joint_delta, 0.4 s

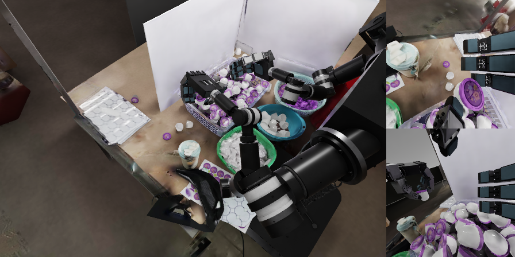R joints 119 -88 -130 -89 135 -94 -32, 490 -118 330, 38 92 3, -41 14 90, 75, tips -111 -52 139, -130 -137 138, -106 -159 138, -82 -178 131. L joints -98 -90 -66 110 -139 49 -7, 507 139 285, -4 32 -95, 92 38 9, 26, tips -112 65 131, -110 114 128, -71 114 125, -50 134 118. Camera 53 681 1208, 35 -38 -86, -74 -68 0

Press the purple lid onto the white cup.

R509520478526516565527499t500500500i499499500m499499500r500500500 L476493516489472508519499t500499500i500500500m500501500r500500500
